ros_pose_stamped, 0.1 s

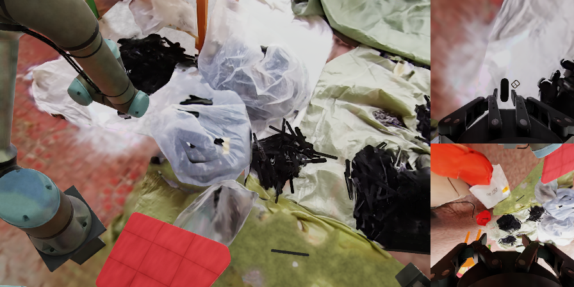R 369 -342 593, 47 0 -88, 1 100 0, 87. L 368 588 12, 0 0 -100, 59 81 0, 37. Camera 119 -177 1101, 32 37 -87, 75 -66 0
right_pose: {position: {x: 0.3686, y: -0.3417, z: 0.5926}, orientation: {x: 0.006, y: 0.970, z: 0.000, w: 0.243}}
right_gripper: {position: 0.0872}
left_pose: {position: {x: 0.3679, y: 0.5885, z: 0.0125}, orientation: {x: 0.309, y: 0.951, z: -0.001, w: 0.001}}
left_gripper: {position: 0.0365}

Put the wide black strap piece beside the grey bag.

left_pose: {position: {x: 0.3677, y: 0.5885, z: 0.0136}, orientation: {x: 0.309, y: 0.951, z: -0.002, w: 0.001}}
left_gripper: {position: 0.0321}
